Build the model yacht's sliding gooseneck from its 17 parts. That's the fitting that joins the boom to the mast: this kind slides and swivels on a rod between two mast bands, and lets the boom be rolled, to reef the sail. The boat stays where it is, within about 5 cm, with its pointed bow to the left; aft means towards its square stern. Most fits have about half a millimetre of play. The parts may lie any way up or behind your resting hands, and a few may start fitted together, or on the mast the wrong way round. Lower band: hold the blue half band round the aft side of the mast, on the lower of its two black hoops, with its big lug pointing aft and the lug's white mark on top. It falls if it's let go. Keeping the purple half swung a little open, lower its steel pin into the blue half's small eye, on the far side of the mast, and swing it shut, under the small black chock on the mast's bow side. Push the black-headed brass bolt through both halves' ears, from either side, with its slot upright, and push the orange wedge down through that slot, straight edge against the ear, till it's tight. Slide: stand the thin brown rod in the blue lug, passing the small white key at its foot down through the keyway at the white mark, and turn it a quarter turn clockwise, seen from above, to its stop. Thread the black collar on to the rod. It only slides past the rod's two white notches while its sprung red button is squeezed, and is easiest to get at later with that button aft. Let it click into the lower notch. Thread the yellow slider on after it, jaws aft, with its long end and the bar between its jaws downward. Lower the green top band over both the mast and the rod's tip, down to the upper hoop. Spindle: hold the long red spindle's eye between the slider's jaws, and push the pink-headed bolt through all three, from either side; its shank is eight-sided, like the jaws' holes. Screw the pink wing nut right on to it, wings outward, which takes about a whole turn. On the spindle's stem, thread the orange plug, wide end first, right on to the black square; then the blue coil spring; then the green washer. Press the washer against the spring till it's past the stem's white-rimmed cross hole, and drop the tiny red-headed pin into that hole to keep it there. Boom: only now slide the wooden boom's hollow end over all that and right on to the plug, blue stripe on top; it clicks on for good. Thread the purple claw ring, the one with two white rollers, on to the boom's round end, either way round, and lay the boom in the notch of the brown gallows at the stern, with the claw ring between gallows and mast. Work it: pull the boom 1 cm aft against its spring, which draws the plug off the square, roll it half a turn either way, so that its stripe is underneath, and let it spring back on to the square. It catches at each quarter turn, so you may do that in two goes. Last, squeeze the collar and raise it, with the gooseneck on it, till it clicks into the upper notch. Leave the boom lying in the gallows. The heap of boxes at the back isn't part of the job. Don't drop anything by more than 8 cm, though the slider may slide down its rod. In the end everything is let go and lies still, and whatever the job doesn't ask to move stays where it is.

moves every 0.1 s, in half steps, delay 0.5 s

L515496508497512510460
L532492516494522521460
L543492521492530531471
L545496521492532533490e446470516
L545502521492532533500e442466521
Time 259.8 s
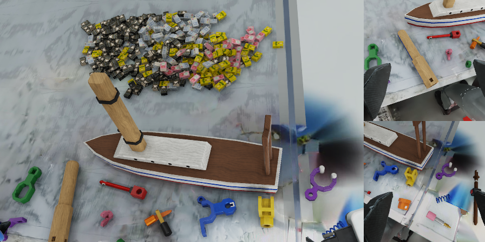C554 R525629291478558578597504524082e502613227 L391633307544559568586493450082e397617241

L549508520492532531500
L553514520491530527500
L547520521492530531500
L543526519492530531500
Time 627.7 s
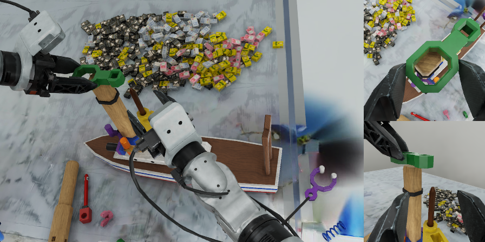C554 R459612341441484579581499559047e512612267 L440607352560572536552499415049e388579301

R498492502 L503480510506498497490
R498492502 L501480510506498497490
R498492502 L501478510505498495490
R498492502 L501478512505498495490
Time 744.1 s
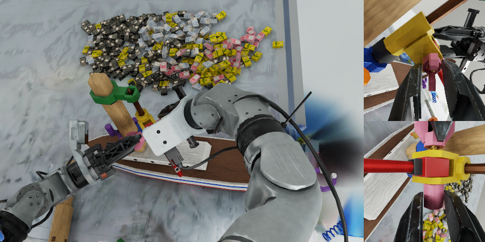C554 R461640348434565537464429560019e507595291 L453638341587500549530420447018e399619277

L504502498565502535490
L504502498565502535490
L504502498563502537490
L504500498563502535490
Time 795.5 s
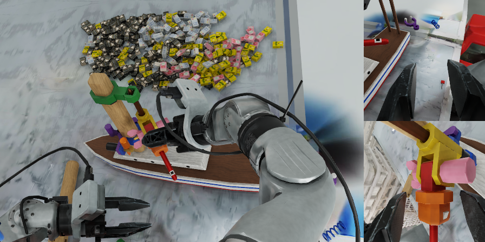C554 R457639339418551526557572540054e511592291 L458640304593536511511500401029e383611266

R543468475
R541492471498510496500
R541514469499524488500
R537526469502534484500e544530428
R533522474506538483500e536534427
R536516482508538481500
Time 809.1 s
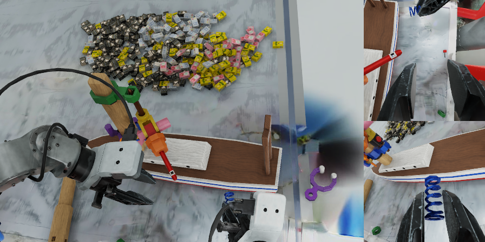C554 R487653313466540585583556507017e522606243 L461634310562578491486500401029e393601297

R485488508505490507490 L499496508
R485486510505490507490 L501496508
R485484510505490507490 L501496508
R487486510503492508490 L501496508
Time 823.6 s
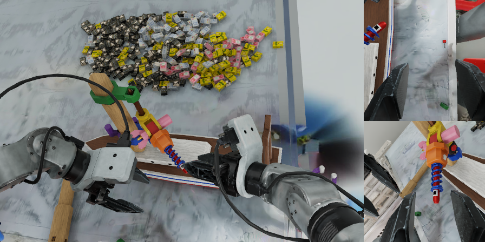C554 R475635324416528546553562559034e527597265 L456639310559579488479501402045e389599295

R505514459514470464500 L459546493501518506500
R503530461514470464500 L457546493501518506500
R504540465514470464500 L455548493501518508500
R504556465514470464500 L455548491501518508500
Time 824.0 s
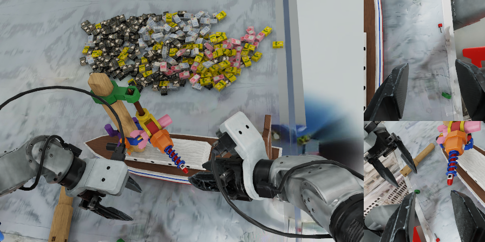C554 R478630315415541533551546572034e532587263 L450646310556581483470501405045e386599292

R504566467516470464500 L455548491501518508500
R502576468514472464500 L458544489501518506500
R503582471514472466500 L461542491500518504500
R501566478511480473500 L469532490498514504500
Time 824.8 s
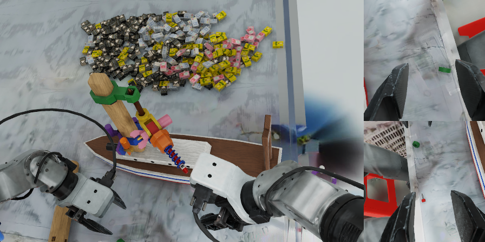C554 R478643303429569513533516593034e532586264 L436661309546585475451501413045e385600290

R511550487504490485500 L481520490498506504500
R509546489505492487500 L483516492498506502500
R503546488505492489500 L481518492498506502500
R505540487503492490500 L485516492498506502500
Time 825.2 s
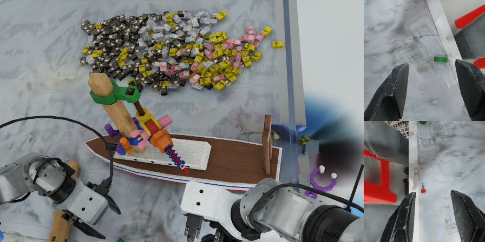C554 R476655299437577509523507597034e529592266 L432665309542586473444501417045e386602290

R505534487503494492500 L487514493
R505528487501496492500 L489510493
R503522490501496494500 L489508495498502502500
R503520490 L491508493
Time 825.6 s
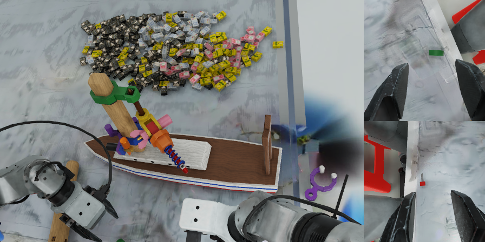C554 R477663298443582508517502599034e527596267 L429668308540587471441500419045e387602290

R505518491502498496500 L491508493
R505516491 L491506495498502502500
R501516490502496496500 L491508493
R501516490 L491508493
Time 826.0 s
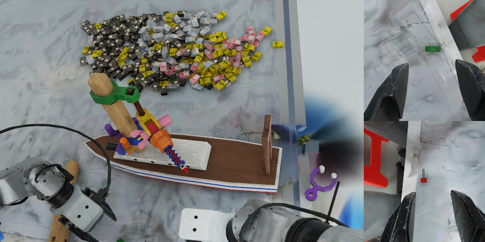C554 R477668297446584507513500599034e526598268 L428670308539587470439500420045e388603290

R501512492 L493506495
R505508495 L495504495
R503506494 L495504495
R503506494 L497504492
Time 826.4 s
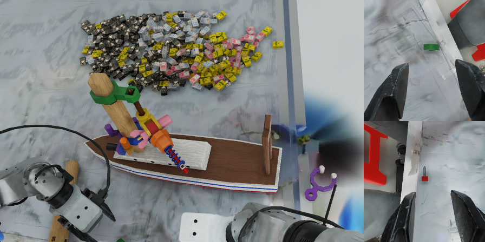C554 R477670296448585507512499599034e525599268 L427671308538588470439500421045e388603290

R503504494 L497502494
R501504494 L497502494
R501504494 L497502492
R501504494 L497502494
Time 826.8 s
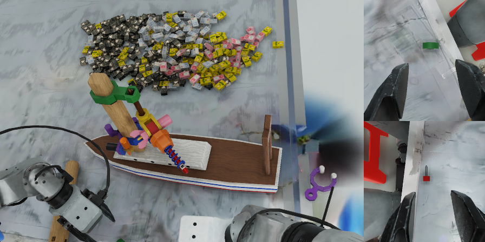C554 R477672296448585507511499599034e524600268 L426671308538588470439499421045e388603290

R501504494 L497502494
R501504494 L495504495
R501504494 L495504495
R501504494 L495504495
R501504494 L495502495
R500502496 L495502495
L497502494
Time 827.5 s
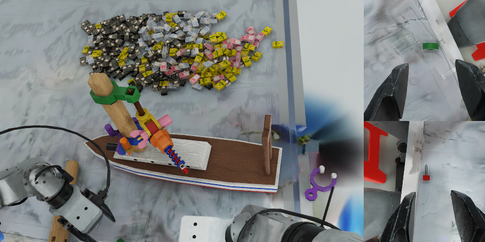C554 R477672296449586507511499599034e524600268 L427671308538588470438500421045e388604290

L497502494
L497502494
L497502494
L497502494
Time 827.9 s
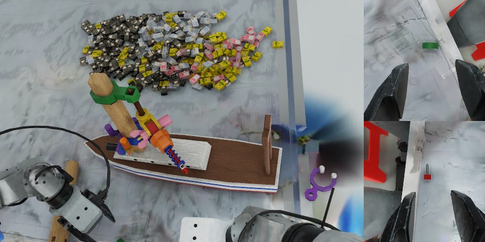C554 R477672296449586507511498599034e524600268 L426671308538588470438499421045e388604290

L495502495
L498502496
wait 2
R500504500
R498508498
R496510500
R496510500
R496512500
R498512500
R498512500
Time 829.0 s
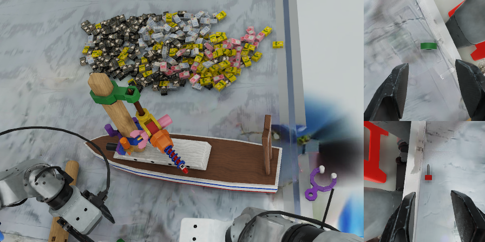C554 R477672295449586507511499599034e524600268 L426671308537588469438499421045e388604290

R498510500500502500500
R496510500
R496510500
R496510500
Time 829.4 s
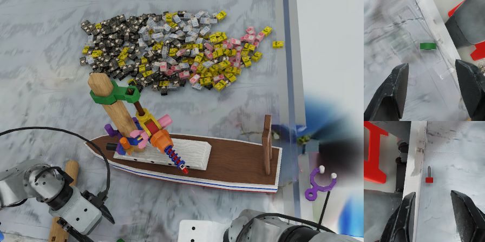C554 R476674295449586507511499599034e523602268 L426671307537588469438499421045e388604290

R498512498
R496512500
R498508500
R498508500
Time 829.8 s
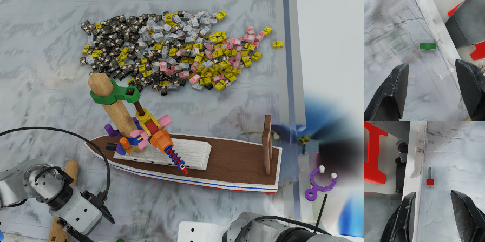C554 R475676295449586507512499599034e522603268 L426671307537588469438499421045e388604290

R498508500
R496510500
R496510500
R498508500
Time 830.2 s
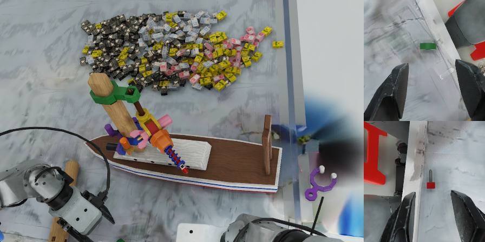C554 R474678295449586507512499599034e520604269 L426671307537588469438499421045e388604290

R498508500
R496510500
R494512501
R496512500
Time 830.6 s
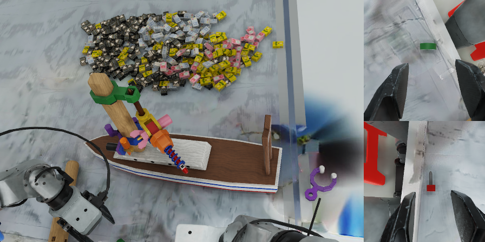C554 R473679295449586507512499599034e519605269 L426671307537588469438499421045e388604290

R498508500
R500504500
hold
hold
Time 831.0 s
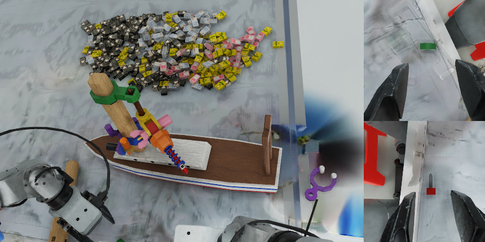C554 R472680295449586507512499599034e518606269 L426671307537588469438499421045e388604290

hold
R500500498500500500465
R500500500500500500465
R500500500500500500478
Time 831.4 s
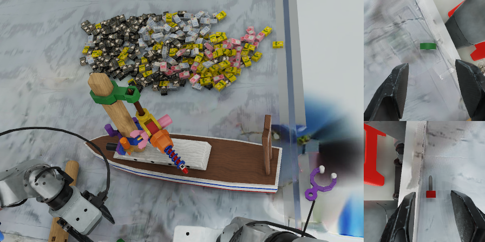C554 R472682296449586507512499599034e517607269 L426671307537588469438499421045e388604290

R500500500500500500492
R500500500500500500492
R500500500500500500492
hold
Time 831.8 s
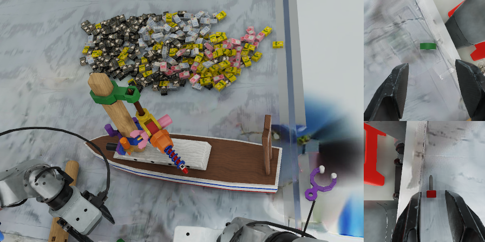C554 R472682296449586507512499599015e517607269 L426671307537588469438499421045e388604290

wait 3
R500480500500502500492
R502458500500504500492
R511456505500520500492
R514464514500534502492
R518476518500544504492
R522480518500546502492
R522480520500548502492
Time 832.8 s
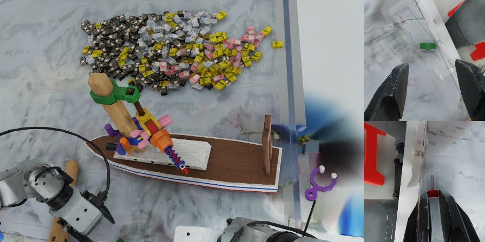C554 R473681295450586507512498599009e518607269 L426671307537588469438499421045e388604290

R522482520500548502492
R524484519500548502492
R526486519500546502492
R527486521500546502492
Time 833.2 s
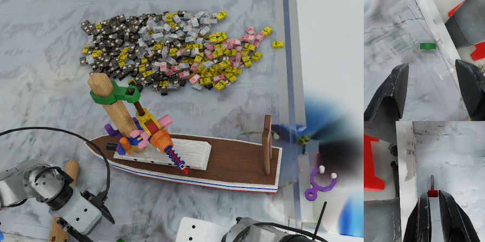C554 R476675297452586517531498595009e522603266 L426671307537588469438499421045e388604290

R526488519500546502492
R526490519500548502492
R526492517500546502492
R526492519500546502492
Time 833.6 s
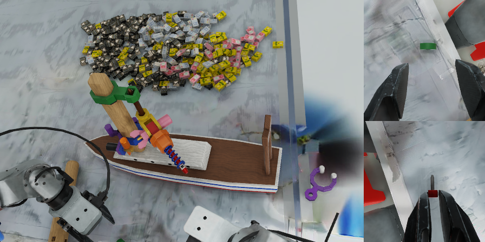C554 R480673299458586529556499583009e524603261 L426671307537588469438499421045e388604290

R526494517500546502492
R526498517500548502492
R526498517500546502492
R528502517500546502492
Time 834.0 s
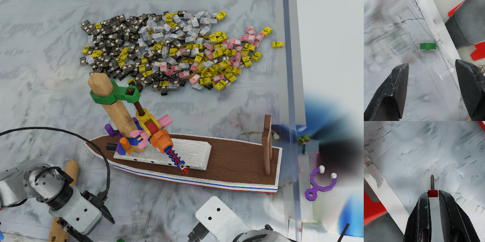C554 R485672302468586540577499564009e524604257 L426671307537588469438499421045e388604290

R532504514500548500492
R530506513500548502492
R532506514500548502492
R534508516500548502492
